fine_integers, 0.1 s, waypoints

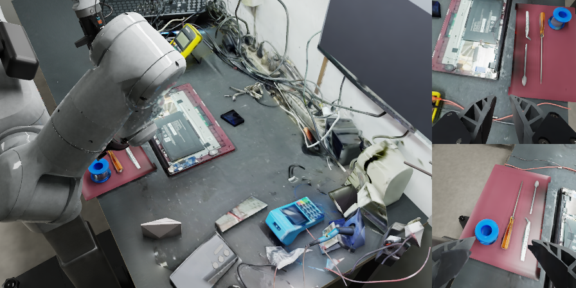R 177 76 139, -16 55 -82, 96 28 0, 78. L 285 384 161, 5 -40 -92, -99 -11 -1, 18. Camera 84 -673 1001, 31 55 -77, 87 -49 0
17670,7592,13869,-15604,-20932,-4961,7808,28485,38411,16052,21160,-18879,4494,1811

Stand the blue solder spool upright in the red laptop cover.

done
